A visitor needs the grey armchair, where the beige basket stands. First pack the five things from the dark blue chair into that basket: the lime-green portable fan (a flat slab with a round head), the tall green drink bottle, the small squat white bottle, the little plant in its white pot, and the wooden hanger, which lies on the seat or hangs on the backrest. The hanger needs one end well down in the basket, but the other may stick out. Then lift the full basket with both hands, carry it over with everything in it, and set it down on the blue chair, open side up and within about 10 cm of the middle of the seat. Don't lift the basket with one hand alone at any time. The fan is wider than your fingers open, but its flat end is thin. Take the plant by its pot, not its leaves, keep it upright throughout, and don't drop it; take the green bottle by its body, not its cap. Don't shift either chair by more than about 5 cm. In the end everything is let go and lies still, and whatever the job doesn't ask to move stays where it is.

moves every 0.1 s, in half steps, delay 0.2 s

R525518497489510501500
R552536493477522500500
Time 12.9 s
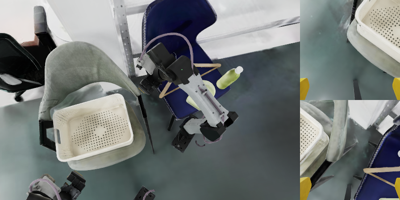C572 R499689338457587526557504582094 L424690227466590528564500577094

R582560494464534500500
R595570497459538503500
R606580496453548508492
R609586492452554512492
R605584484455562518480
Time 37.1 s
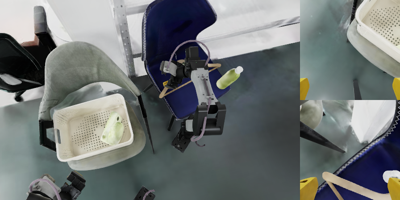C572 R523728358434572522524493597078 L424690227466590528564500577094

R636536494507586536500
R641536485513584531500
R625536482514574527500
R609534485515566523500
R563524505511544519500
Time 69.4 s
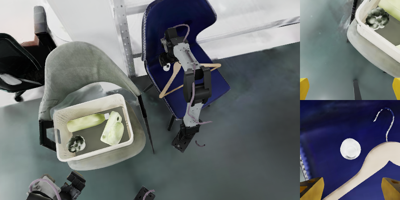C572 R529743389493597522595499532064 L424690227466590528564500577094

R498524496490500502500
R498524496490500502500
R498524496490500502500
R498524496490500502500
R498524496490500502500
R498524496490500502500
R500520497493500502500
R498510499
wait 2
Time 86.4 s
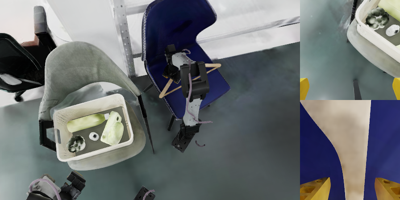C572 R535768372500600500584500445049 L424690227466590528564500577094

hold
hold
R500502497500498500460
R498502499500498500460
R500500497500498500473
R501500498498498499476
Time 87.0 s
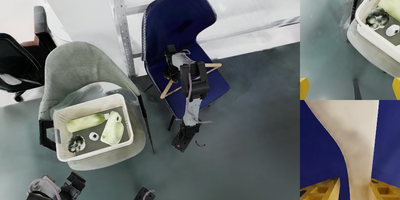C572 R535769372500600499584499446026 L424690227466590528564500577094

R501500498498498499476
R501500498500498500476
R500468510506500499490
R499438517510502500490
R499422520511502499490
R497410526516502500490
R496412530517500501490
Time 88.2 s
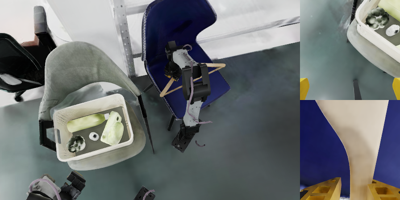C572 R535760370501600496584497446024 L424690227466590528564500577094

R498480512507500501490
R498480512507500501490
R498480512507500501490
R498480512507500501490
R497480513507500501490
R497482513507500501490
R497482513507500501490
R497482513507500501490
R499482514507500501490
R499482514507500501490
R499482514507500501490
R492450519513498503490
R486420524518496507490
R470382522530486511490
R457362519540478517490
R446340510551472520490
R441326506558470521490
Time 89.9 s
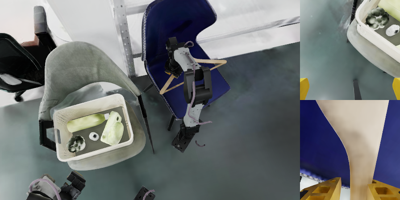C572 R533749372498600503585504448024 L424690227466590528564500577094

R440314508564470523490
R437308514568468524490
R438310510569466522490
R438312501569464520490
R433314487568458514490
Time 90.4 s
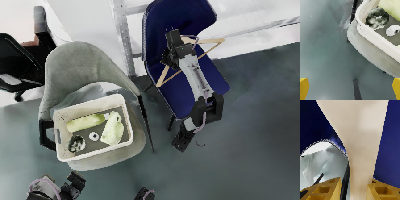C572 R523714374481589541590533470024 L424690227466590528564500577094

R430314482571452508490
R428328478572446494490
R429342474575442481490
R433376469569442468490
R438400468565444460490
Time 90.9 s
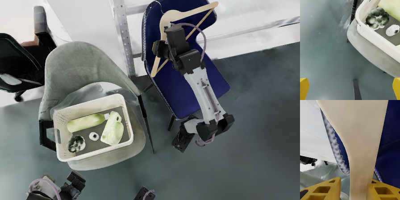C572 R509678373459562567589544514024 L424690227466590528564500577094

R437436473556444453490
R432458476553442447490
R425478463545436447490
R418494449539432445490
R411506410525424453490
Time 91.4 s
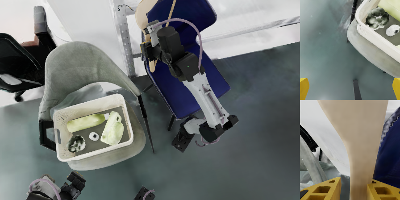C572 R496664366446549568583515554024 L424690227466590528564500577094

R402510380513418462490
R409524358491424472490
R417534348475432480490
R433548344465438477490
R443550341462442474490
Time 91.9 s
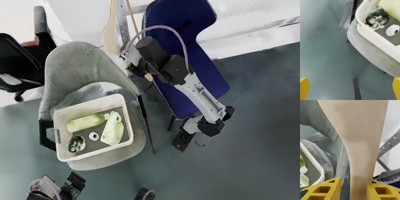C572 R478671343436566539543489589024 L424690227466590528564500577094

R442556343467436474490
R435560345472428475490
R406566368483416483490
R377568388490406497490
R359574417498398509490
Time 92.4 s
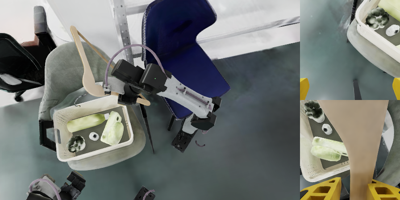C572 R468686311448586496502506600024 L424690227466590528564500577094

R353574431503392518490
R366578441505390522490
R376578444505390522490
R391580451504404527490
R401584457503416531490
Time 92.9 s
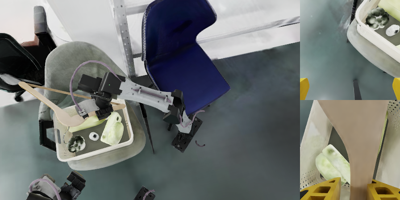C572 R441705298462587468445507583024 L424690227466590528564500577094

R449574467501442527490
R490560474498462522490
R525564479494480508490
R533556485493490505490
R524538489494494508490
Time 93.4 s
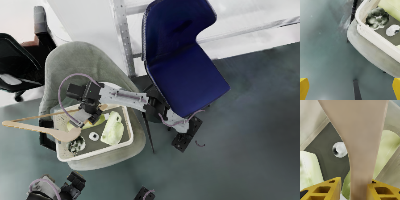C572 R428727295469586459418497557024 L424690227466590528564500577094

R522532489492496507490
R518524494493498505490
R518520497493498502490
R516506500494500501490
R516504503497504495490
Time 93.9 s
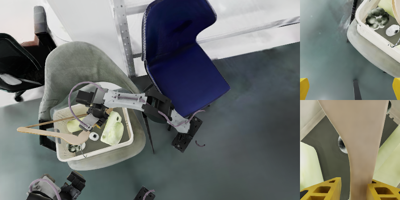C572 R432740295470586459416497555024 L424690227466590528564500577094

R513502500497504495490
R511502499495504496490
R511500499495504496490
R511500499495504496490
R511500499495504496490
R511500499495504496490
R511502499495504496490
R511500499495504496490
R507500498
R507500498
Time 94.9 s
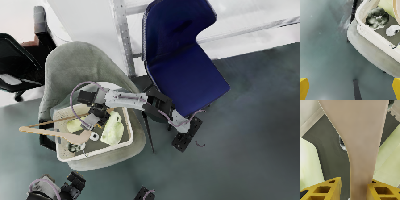C572 R433741295470586459416497555024 L424690227466590528564500577094

R507500498
R507500498
R505500497
R505500497
R504500498
R504500498
R504500498
R504500498
R504500498
R504500498497502497514
R503500497498502499510
R500500497498500499508
R500498497
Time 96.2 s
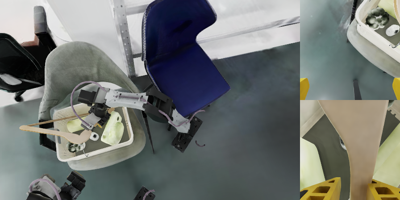C572 R434741295470586458417499556030 L424690227466590528564500577094

R498496496
R497496497
R497496497
R505466509
R514434521499496504500
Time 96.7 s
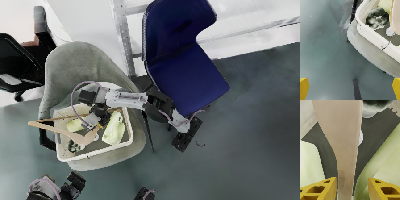C572 R434742295471586458418500557034 L424690227466590528564500577094

R517390537503506505500
R512356548510512510500
R511378534518540507500
R514420521524566499500
R525462517523590485500
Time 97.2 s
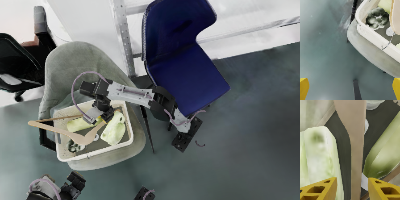C572 R442729301475588459422507563033 L424690227466590528564500577094

R536488513518602474500
R540500517520610472500
R548498523521614474500
R550488524520618485500 L481512518504510498500
R546480526524618496500 L458524536508518496500
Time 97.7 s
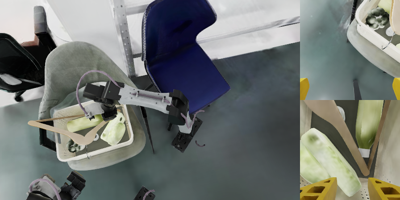C572 R449720304470595487468503595033 L424690227466590528564500577094

R536470529523618513500 L433536564515534494493
R530466529524618524500 L423542579519544492493
R529462531524618534500 L418548596525556497460
R530460529526616541500 L412544606533564504461
R539466531527612543500 L415546609541570510467
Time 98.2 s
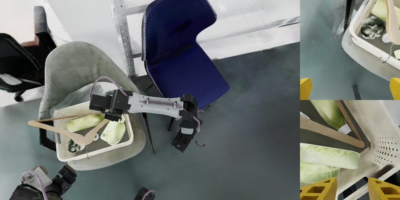C572 R459717308473595518539494592033 L412698237473589538574494567077

R545468534529610544500 L417546610546574514484
R533486539528602545500 L449560598538562510493
R520502545525594546500 L478572588531550507500
R503530544519564533500 L504566562519530502500
R491546539515536523500 L515568545509516495500
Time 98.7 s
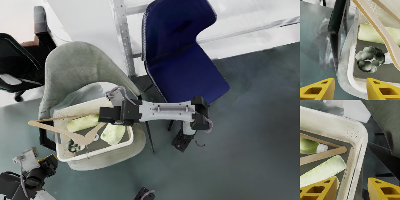C572 R468713313475584547589500546033 L393713255487577563593488534034

R493530528512516510500 L517542527505510494500
R498508519512506502500 L513518513504506495500
R495492516512502502500 L508506509504506495500
R494492513512500502500 L508506509504504495500
R494492513510500500500 L508506509505504497500
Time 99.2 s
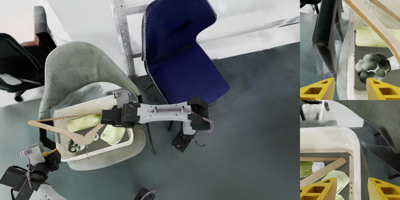C572 R468720317477580555596509527033 L392720261491574567596488526034

R494492513510500500500 L508506509504504495500
R493490512510500500500 L508506509504504495500
R494490511510500500500 L509506508504504495500
R494490511510500500500 L509506508504504495500
R494490511510500500500 L509506508504504495500
R494490511510500500500 L509506508504504495500
R494490511510500500500 L509506508504504495500
R492490509509500502500 L508508506503504497500
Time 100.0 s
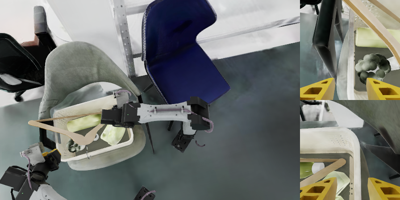C572 R468721317477580556596509527033 L392720261491573567596488526034

R492492507507500501500 L506508505
R493496502 L503506505
R493496502 L502506504
R493498499 L502506504
R493498499 L502506504
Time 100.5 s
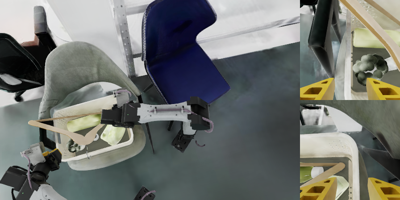C572 R469720319477578559596509526033 L393720261493573568596487525034

R493498499 L502506504
R493498499 L502506504
R493498499 L502504504
R493498499 L500504503
R493498499
R493498499
R493500499
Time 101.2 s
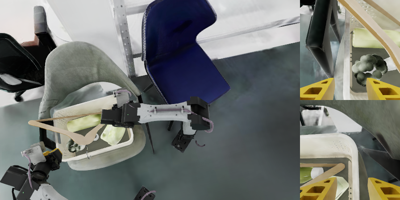C572 R469719319477577559596509526033 L394721262493573568596486524034

R494500498
R496500499
hold
hold
hold
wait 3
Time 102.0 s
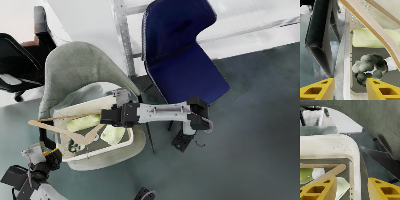C572 R468719319477577559596509526033 L394721262493573568596486524034

hold
R496522505498498499500 L498516506
R494542508497496497500 L496534512
R498570512496496492500 L500550516
R510594516495498483500 L502556517497498495500
R515588517495498483500 L502554517497496495500
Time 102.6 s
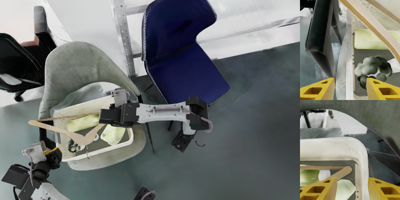C572 R465720320473576559595513527033 L392724264492572569597489523034

R517574514496498489500 L502550517497496495500
R517556511495500493500 L501546511497494495500
R517550508495500493500 L499540507497494495500
R516534505497500495500 L499526502497492495500
R517524501497500495500 L498514496497492495500
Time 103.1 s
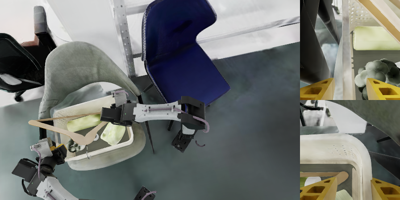C572 R464731324475576560596510527033 L393734268494571570597488520034

R517518498 L498506496495494496500
R517518498 L497506495495494496500
R517518498 L497504495497494497500
R517518498 L497504495497494497500
R517518498 L497502495497494497500
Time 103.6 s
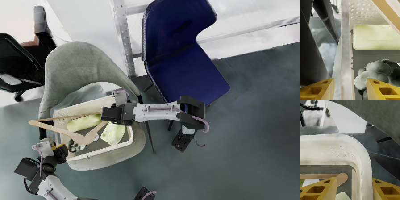C572 R464733324475576560596510527033 L393736269495571570597487521034

R517518498 L497502495497494497500
R513512497 L497502495497494497500
R507504498 L497502495497494497500
L497502495497494497500
L497502495496494499500
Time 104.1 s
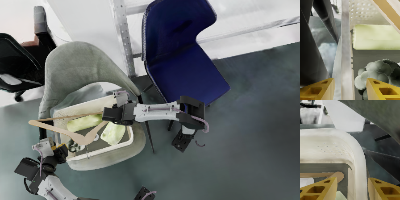C572 R466735324477577559596508527033 L393736269495571570597487521034

L497502495
L498502496
hold
R502496501
hold
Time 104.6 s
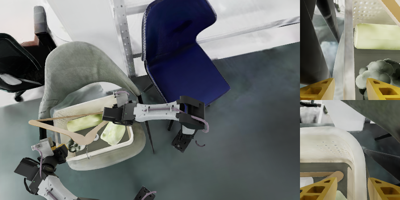C572 R466735324477578559596508527033 L393736268494572569596486523034

hold
hold
hold
R498498499502500501466 L502498501500500500466
R500498500502500501466 L502498501500500500466
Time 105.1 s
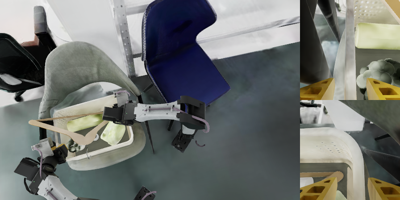C572 R466735324477578559596508527033 L393736268493573568596487524034

R500500500502500501490 L500498500500500500490
L498498496501498498495
L498498496501498498495
L498498496500498497495
L499498494
L498498496
L498498496
L498498496
L498498496
L498498496
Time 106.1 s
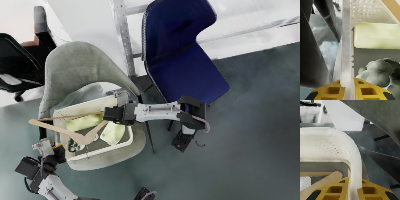C572 R467735324477578559596507528005 L393736269493573568597488522005

L498498496
L497496497
L498496499
L498496499
L498496499
L498496499
L498496499
R491464508507504511496 L493452512511502509495
R481428518513504518496 L487408523521506519496
R481400521517506521496 L488376524523508519496
R478372524518506525496 L490344525528508523496
R481346521518504525496 L498324519528506523496
R486332517520502526496 L507312508529504521496
R494318511518500525496 L521296493528502520496
R499310507518498525496 L528288484528500520496
R504298501520494526496 L538278472528498520496
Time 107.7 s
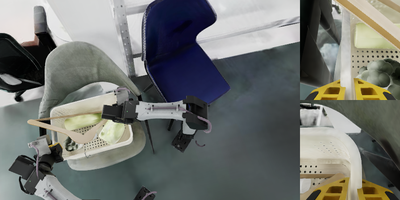C572 R468725324478577559596507527005 L394725269493573568597490522005

R511294499519494528496 L546272465529496521496
R526292506520492526496 L562274470529496521496
R539294516518492525496 L576280479529496518496
R559310535517492524496 L596294502527496517496
R577324551517492524496 L612310523527496517496
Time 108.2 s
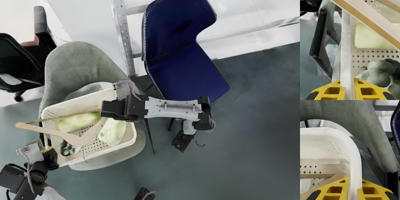C572 R472699321474577559594507532004 L401699262488572568596491527005

R599350572517494521496 L626336547527498511496
R613370580513496518496 L636356561528498507496
R621386579515498517496 L639374566529502505496
R624396572517498517496 L638382565530502504496
R626400563519500518496 L635384565533506504496
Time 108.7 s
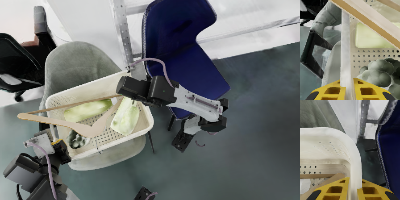C572 R489678331470574560593509536004 L420678269482570569595495531004

R627402559522502518496 L632382562535506505496
R625406552526502516496 L629384560537508504496
R622406549529500515496 L623384558539508503496
R619414547528498510496 L620386558540508501496
R615422546529496505496 L618390561538508500496
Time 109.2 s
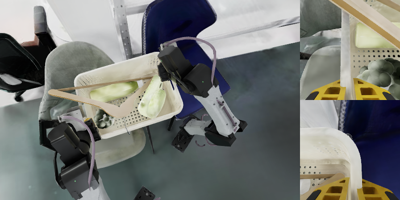C572 R519669345475572565595507529004 L446672287486567573597493524004

R609440552524496502496 L614402566535508495496
R606454557520492498496 L610408568533506494496
R602468561518488497496 L610420571532506489496
R598482566515486497496 L610426571528504487496
R592508571510486498496 L606442570524502486496
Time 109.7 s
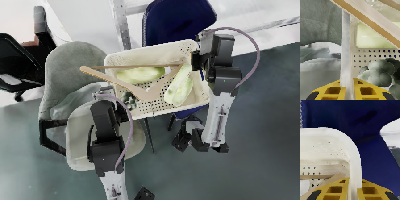C572 R549663354483567572598506518004 L470668305493563577599494514004

R587524577507484498496 L601452569523502488497
R575542579506480499496 L596464559521496486497
R570556585503476500496 L594474555523492485497
R558562593506470499496 L593484547523484485497
R551566600509466502496 L591488543524478483497
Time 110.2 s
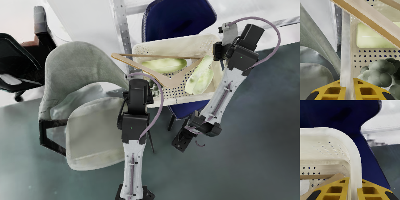C572 R573673368489571570599503513004 L493678322498567574599492510004

R537574604507462503496 L585496538524474483497
R530578609509460502496 L581504540525472482497
R517580613510462503496 L570506546527470483497
R507582619511462506496 L560504553527470486497
R494578616511464509496 L545500556527472486497
